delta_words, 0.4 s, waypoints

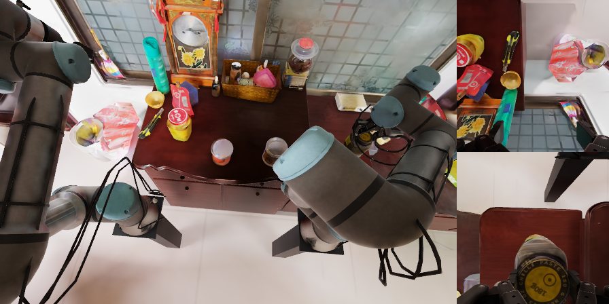R 529 773 468, 0 100 0, -100 0 8, 61. L -447 530 588, 4 87 48, -100 0 8, 87. Camera 957, 2 89 46, 100 -2 0

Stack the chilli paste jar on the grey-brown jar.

R down 2 tipaway 0 close 26 L right 0 tipaway 0 open 1
